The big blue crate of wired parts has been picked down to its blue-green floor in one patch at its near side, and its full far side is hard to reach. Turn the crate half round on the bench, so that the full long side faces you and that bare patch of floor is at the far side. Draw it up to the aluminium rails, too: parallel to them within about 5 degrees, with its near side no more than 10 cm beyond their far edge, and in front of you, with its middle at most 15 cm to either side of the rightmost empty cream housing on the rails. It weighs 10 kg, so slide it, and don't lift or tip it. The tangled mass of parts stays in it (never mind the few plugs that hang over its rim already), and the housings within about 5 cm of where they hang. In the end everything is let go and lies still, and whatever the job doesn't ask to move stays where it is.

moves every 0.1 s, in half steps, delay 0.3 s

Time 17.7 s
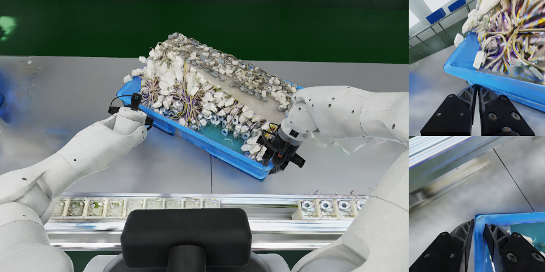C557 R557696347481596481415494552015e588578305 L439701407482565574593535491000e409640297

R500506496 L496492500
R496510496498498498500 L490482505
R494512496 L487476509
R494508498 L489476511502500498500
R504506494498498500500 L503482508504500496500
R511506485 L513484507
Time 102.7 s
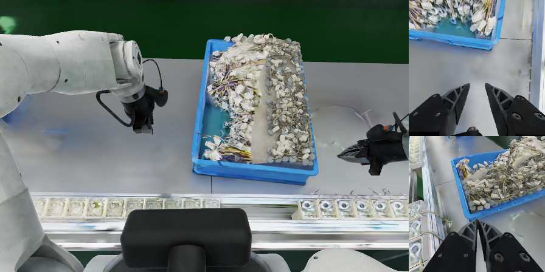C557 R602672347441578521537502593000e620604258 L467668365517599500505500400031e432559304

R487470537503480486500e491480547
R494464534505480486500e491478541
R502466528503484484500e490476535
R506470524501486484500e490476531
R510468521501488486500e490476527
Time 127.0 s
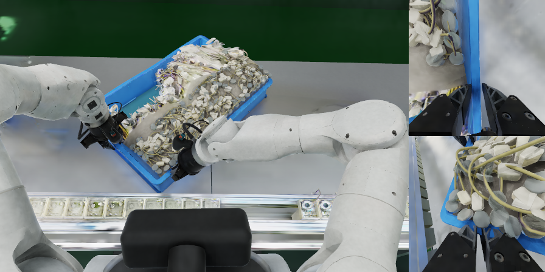C557 R480697341442581500546533583000e578601317 L436693365508600502430507429016e421571308

R467484516504504506500 L440516474491500511500
R463486517504506504500 L440516472493502511500
R455486517506504504500 L434516475493502511500
R455486519506504506500 L436516474491502511500
R455486521504506506500 L436516476491502509500
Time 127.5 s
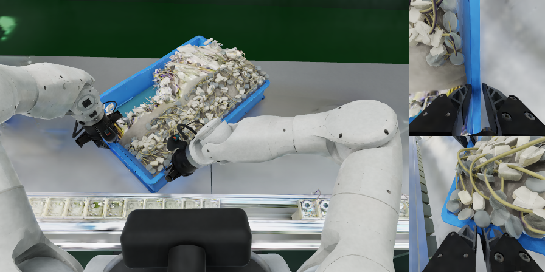C557 R475698340441581502547533582000e575603318 L431693365507600501428506430018e420572308

R455486521504508506500 L436516476493502509500
R456484523506506506500 L436516478493500509500
R456484525506506506500 L438514478491502509500e498508504
R456484527506506506500 L432518473491502511500
R437482541508510505500e457510511 L430516481493502513500
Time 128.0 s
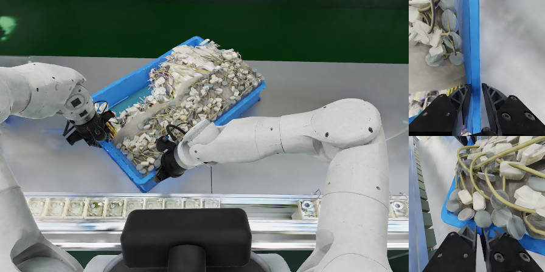C557 R468698340441581503549533581000e570604320 L424693366507600501427506432018e419573308

R430480531509508507500e455510511 L428514479493502513500
R422478538511508507500e449510512 L428514479493502513500
R426482527507506508500 L428514479493500513500
R394472562513512511500e429516515 L416516474491504513500e486514499
R500500500500500500500 L500500500500500500500
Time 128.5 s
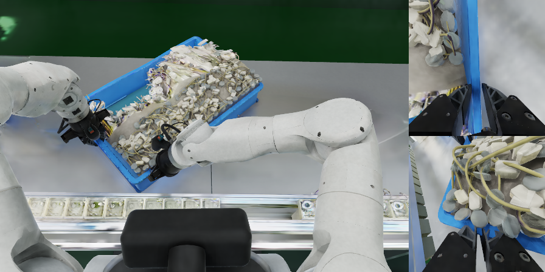C557 R467699340443582503551533579000e568605321 L422693368508600501424506435017e418574308

R500500500500500500500 L500500500500500500500
R505502482 L494500496
R511506489 L492502497
L492502497
L492502497
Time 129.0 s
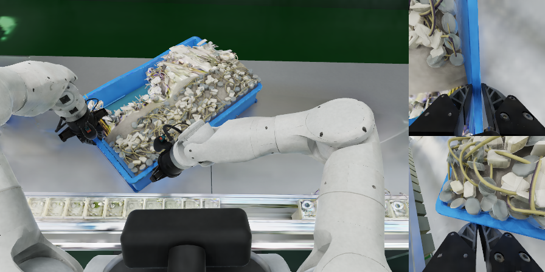C557 R469699340444583503553532579000e568605321 L420693368509600501423507437016e418575308

L492502497
R490494505 L496504500
R479488510502500502500 L500504506498498504500
R469482512504498504500 L503504512
R479488510504498504500 L494506500500498504500
R489492509502498506500 L483508489
R492496507 L483506489498498502500
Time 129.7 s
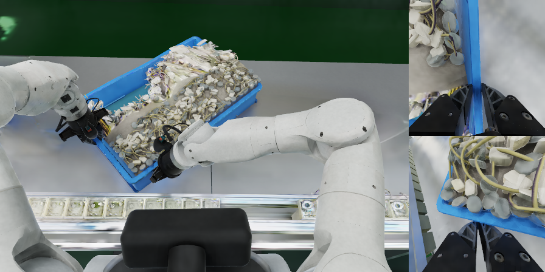C557 R467698341444583504552532579000e568604321 L420693369507600499423505436014e419575309

R493498509502500504500 L477506488
R491496509504498504500 L471508482498498506500
R482496505504498504500 L458510479499496508500
R474496504504500506500 L448510476497498510500
R476494506504500506500 L448510478495498510500
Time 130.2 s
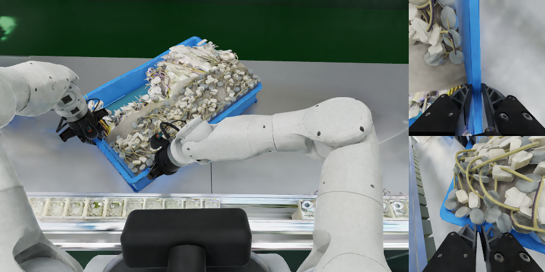C557 R465697342441581505550532581000e567605321 L420693369507600501424506435016e418575309

R472492508504502506500 L440512474493498513500
R465490509505502508500 L432512469493498513500
R467488508505502508500 L432512469493498513500
R467486508505502508500 L431512467493498515500
R461486509507502508500 L413516462491498519500
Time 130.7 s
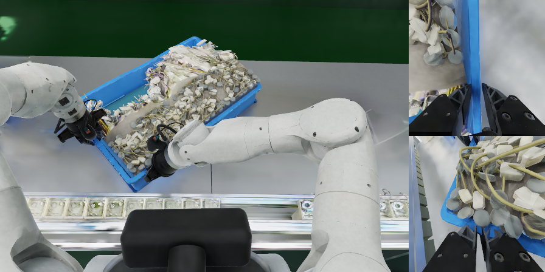C557 R461698341440580505548532582000e565606321 L418693369507600503424508435018e417575308

R463486511507502508500 L423514465491496517500
R465486513504504506500 L430512467491498515500
R465490514504506504500 L433512467493500511500
R471488514504504504500 L436514468493500511500
R467486514504504506500 L417514464491502513500e488506497
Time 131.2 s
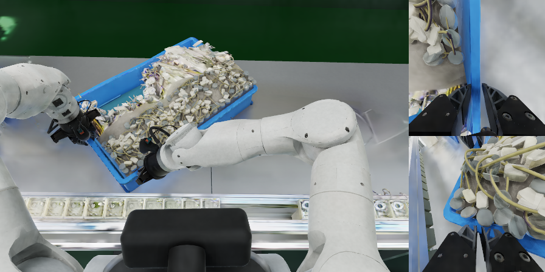C557 R456698339438578506547532582000e562607322 L413693368505600504424506435019e416574307

R461484517502506506500 L419512466493500513500
R471486516502504506500 L417514464491500517500
R467484516504504506500 L425512465491498513500
R465486518504506504500 L429512465491500513500
R463488519504506504500 L431512467493500513500
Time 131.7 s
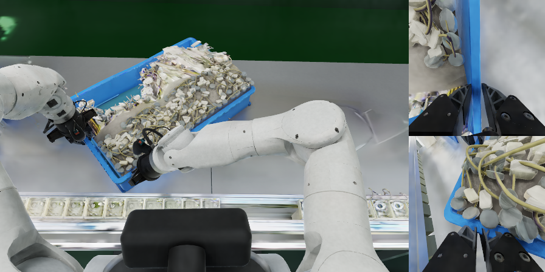C557 R451698339438578506548533581000e558609323 L409693368505600505423507437019e415575307

R462488523504506504500 L421514463491500515500
R458486523504506504500 L424514469491502513500
R456482531506508506500e472506500 L388518454489502519500e482512495
R452482525506508506500 L395518459491502517500e481512493
R425476549511512507500e446512500 L408514468493498515500
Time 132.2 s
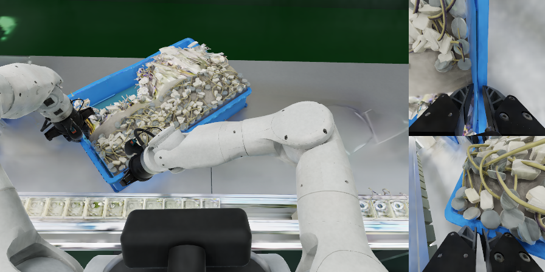C557 R446698338439579506550532580000e553610323 L408692369505600505422507438015e415575307

R439478522507504510500 L369520459491498519500e473520492
R463480519505504508500 L404516469493496515500
R471486520504506504500 L363520462491498519500e474522494
R471486520504506504500 L381520466493496519500e478520496
R473484520504506506500 L400516473495494514500
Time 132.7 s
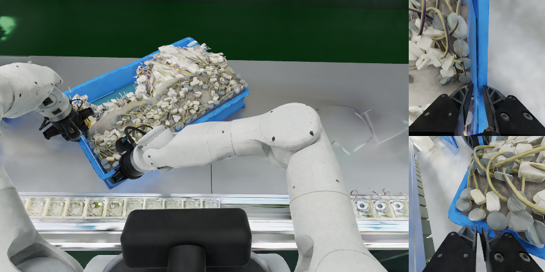C557 R440698340438578509552532579000e548612323 L407692369505600505419507441016e415575307

R481492517502504504500 L397518463492498523500e486514497
R479490519502506504500 L412514470493496519500
R483492517 L399516465492498523500e486512495
R481490519504504502500 L414514470493498519500
R481490521504504502500 L377518465492496527500e479518493
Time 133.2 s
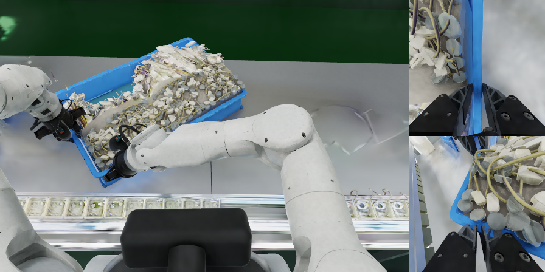C557 R435697341438578510553532579000e544613323 L402693370507600506419509443016e412577306

R483488521504506504500 L397516467492496523500e481516493
R484488523504506504500 L388516470492496523500e482518495
R484488523504506504500 L410514476495494516500
R487490521502506504500 L370518471494494525500e478524496
R489488521502506504500 L410514478495496518500
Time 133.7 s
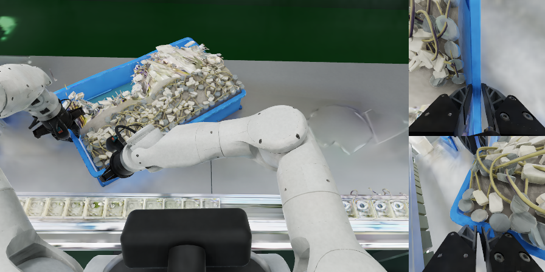C557 R433697342438578511554531578000e542613323 L403692370506600505418508444015e412578306

R489488521504504504500 L368518475494494525500e476526496
R487490521504504504500 L410512480495494516500
R491494517 L408512472491496521500e484516495
R489494517 L420510478495496518500
R489494515 L410510472494498523500e481512491
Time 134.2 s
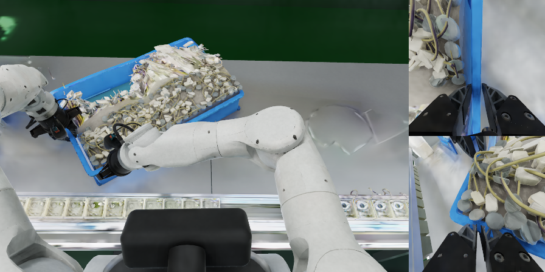C557 R431697343438577512554532578000e541613322 L399693371506600506418508444017e412579307

R489494517502506502500 L422506479495498518500e479512491
R491492517502506502500 L384510474494496526500e473520490
R491492517 L404508479495494520500e481514493
R489492519 L402510477495494520500e481514493
R489492519 L423508483497496516500
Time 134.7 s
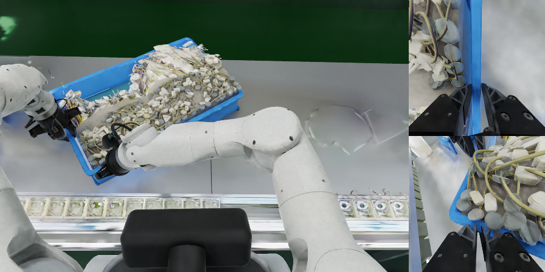C557 R430697343438578512555532577000e539614322 L398693371505600505417507445016e412580307

R491492517504504502500 L386508478496494524500e479514491
R493490517504504502500 L406508477495494520500e479512491
R495490516504504504500 L423508485499494514500
R497494510 L437506482497498514500
R500500500500500500500 L500500500500500500500
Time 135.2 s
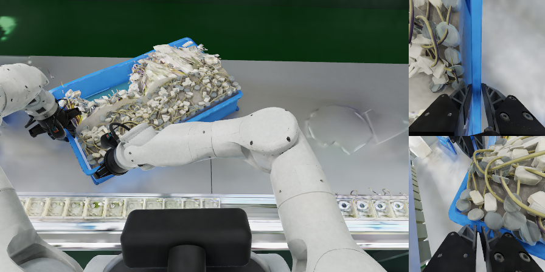C557 R429697344438578513556531577000e538614322 L397693371504600505417506445017e412580307

L500500500500500500500
L492502497
L492502497
L492502497
L492502497
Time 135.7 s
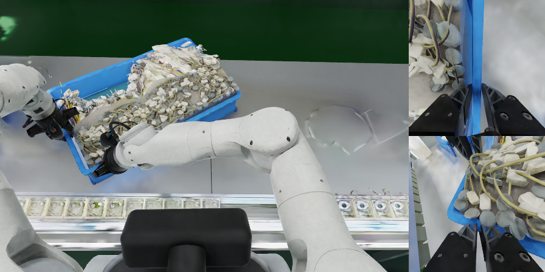C557 R428696345438577514556531577000e538614322 L396693371504600505417506445015e411581307

L492500497
L492500499
L492502499
L492500499
L492500497
L492502497
R500498500 L498500500500500502514
L502498502500500502507
R506494494 L504490502
R511490487 L504480502
R538474475496500500500 L496450504498494498500
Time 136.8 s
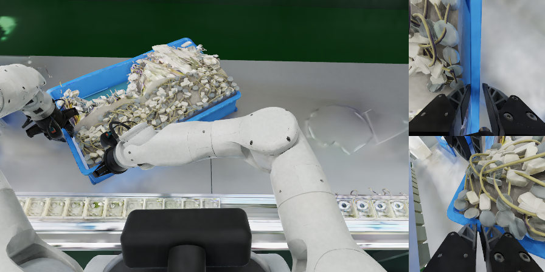C557 R428696345438577514556531577000e539613322 L396693371503600505417505445023e411580306

R564460469494500500500 L492424505498488496500
R588456522486502501500 L477430522498472496477
R601458569478502500500 L468452528491458493477
R611460596478508500500 L462470527489450491491
R611460594480512501500 L462476523491448493500
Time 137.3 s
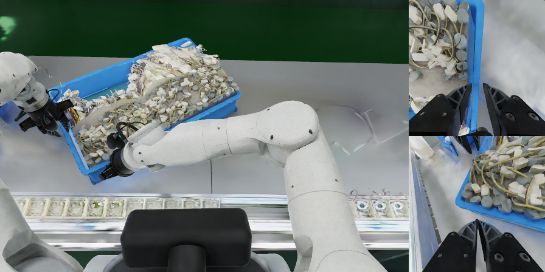C557 R439689340438578508555535576000e550609323 L394681372506600502424506435010e411578305

R614464580480518501500 L465478514491444493500e478548504
R617464572482522503500 L471480510493438488500e472546496
R620468560486524505500 L478482506497434484500
R624470553488528505500 L476482502495434486500
R623476543488532507500 L478484498495432486500
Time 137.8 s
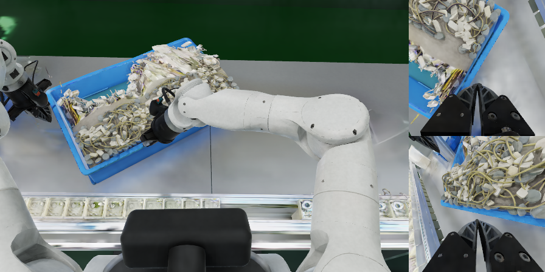C557 R464681359438578500560548564000e566603321 L386674376513599497461503408000e411585308

R619480540490534507500 L478486498497432486500
R615488540490534507500e565480459 L479486493497434484500
R609490542492534507500e557482462 L480484497499434482500
R604494547496536506500 L480486497501434482500
R598498549497536508500 L480488497501434482500
